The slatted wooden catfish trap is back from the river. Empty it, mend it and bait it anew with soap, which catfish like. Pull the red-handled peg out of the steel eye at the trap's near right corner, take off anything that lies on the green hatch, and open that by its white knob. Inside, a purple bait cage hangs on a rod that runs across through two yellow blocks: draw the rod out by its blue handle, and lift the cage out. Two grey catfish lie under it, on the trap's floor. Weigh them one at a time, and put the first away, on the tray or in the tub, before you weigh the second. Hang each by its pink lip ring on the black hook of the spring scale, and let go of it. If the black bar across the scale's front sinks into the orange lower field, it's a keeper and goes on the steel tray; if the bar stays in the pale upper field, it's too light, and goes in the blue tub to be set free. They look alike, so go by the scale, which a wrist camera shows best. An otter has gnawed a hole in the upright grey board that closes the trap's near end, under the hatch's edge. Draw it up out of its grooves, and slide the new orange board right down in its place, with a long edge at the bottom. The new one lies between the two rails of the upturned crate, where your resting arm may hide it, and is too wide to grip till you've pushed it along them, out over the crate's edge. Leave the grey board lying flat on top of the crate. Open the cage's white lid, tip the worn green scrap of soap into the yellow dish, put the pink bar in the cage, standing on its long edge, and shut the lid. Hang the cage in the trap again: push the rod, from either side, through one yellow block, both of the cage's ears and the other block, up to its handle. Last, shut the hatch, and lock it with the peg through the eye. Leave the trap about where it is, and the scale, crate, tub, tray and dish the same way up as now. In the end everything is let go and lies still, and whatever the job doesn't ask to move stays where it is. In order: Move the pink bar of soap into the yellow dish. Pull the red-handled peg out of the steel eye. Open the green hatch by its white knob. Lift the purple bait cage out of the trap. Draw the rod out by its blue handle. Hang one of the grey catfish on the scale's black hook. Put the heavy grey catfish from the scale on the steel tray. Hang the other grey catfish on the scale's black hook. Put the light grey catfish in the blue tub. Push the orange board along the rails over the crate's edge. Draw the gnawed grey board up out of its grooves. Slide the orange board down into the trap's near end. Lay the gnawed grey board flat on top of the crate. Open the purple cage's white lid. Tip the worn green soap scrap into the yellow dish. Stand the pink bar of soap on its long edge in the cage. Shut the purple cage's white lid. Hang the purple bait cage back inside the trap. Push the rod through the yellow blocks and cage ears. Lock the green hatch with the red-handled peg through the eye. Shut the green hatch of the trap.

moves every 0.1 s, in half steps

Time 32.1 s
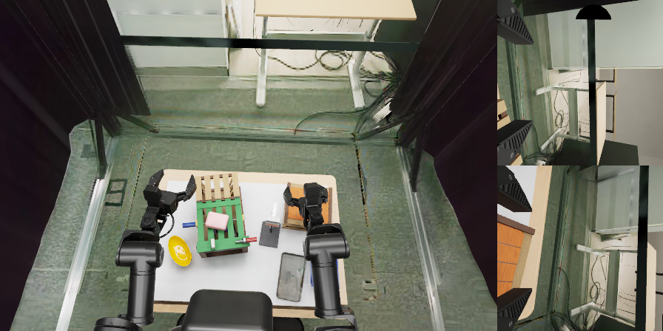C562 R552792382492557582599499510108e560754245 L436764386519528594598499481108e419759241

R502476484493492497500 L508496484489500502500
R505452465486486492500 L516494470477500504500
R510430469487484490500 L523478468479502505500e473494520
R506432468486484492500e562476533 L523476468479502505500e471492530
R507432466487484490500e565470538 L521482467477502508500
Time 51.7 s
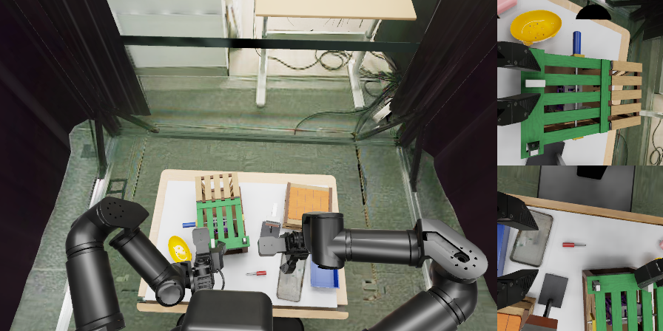C562 R528773306483598499492500600062e606671279 L468783320495587549599500511035e408687309

L499500504500500500487
L499498502500500500487
L501498503500500500487
L501498503500500500487
L502498501500500500488
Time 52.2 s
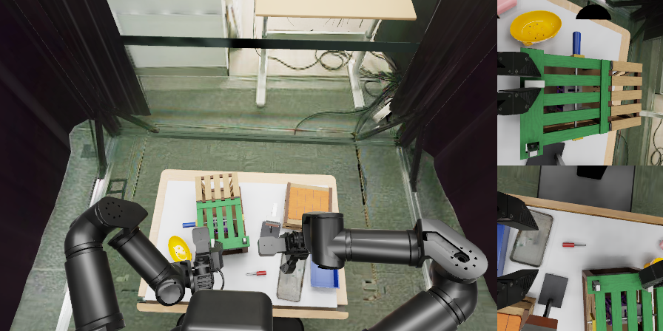C562 R528773306483598499492500600062e606671279 L468783320495587549599500511015e408686309

L502500501500500500490
L497500501500500500493
L497500501500500500493
L497500501502500501495
L497500501502500501495
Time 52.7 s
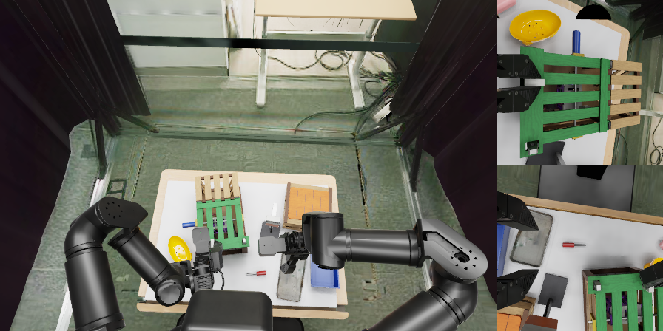C562 R528773306483598499492500600062e606671279 L468783320495587550599500511012e407685309

L499476504497500501504
L500452506494498500500
L502426518493498497500
L501414526493500497500e444422468
L500408539494500498500e442422461
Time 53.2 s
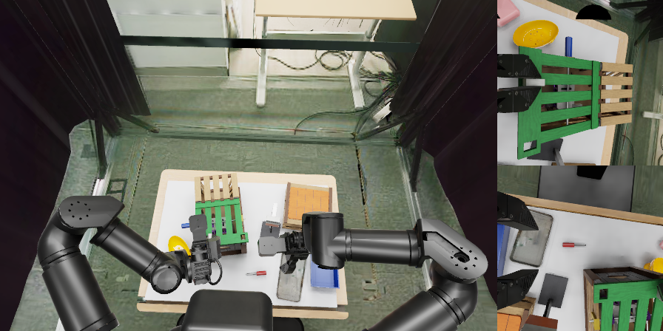C562 R528773306483598499492500600062e606671279 L467770323494591542599501511013e398674304

L500410549494500498500
L500416560495500496500
L499420570497500497500
L497426580497498497500
L496430587497498497500
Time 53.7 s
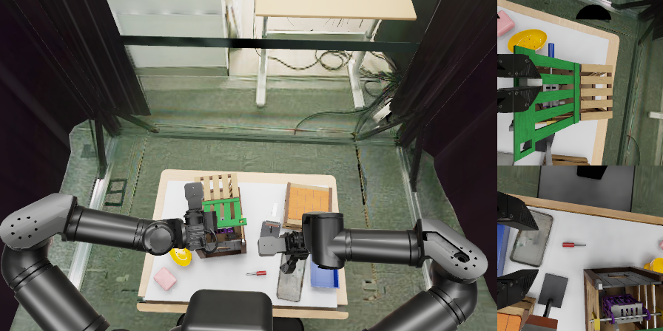C562 R528773306483598499492500600062e606671279 L465753335495594533599502510013e387663295

L496442588497498497500
L495454584497498497500e496510500
L496468565e496520505
L496478561497498497500
L496480567493500497500
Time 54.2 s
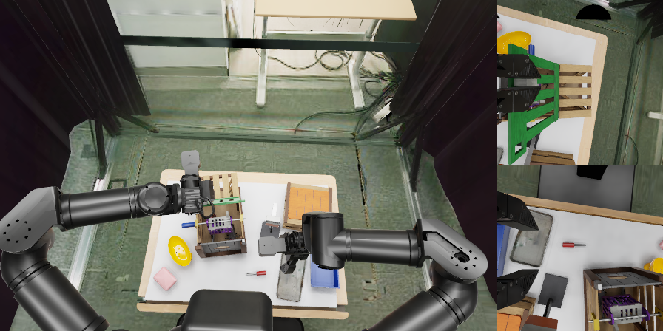C562 R528773306483598499492500600062e606671279 L464744352496596529599501511013e388663295

L495484562
L495490562496498499500e516524519
L495496562494498498500e521530523
L496498561494498498500
L498500533
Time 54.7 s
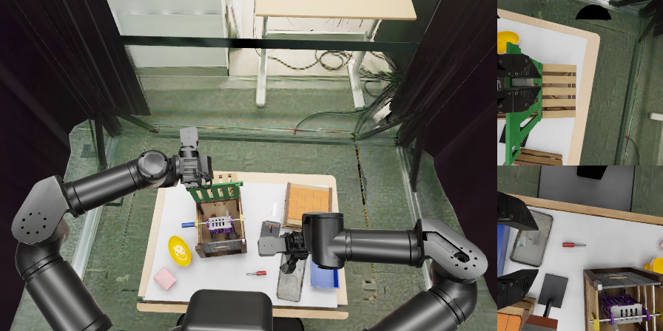C562 R528773306483598499492500600062e606671279 L462742366497597524599501511013e393666300

L498504527
L498506527496500499500e510522513
L498506527e512526513
L500506523
L499506519
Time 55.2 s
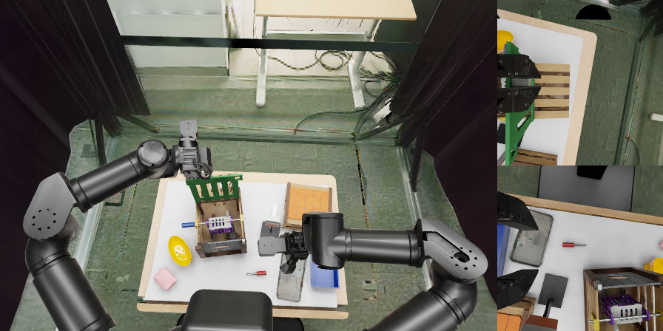C562 R528773306483598499492500600062e606671279 L462743372497597522599500511012e396669302

L498506516498500499500
L499508514
L499508514
L499506514496500499500e509520510
L501506509498500499525e506520507
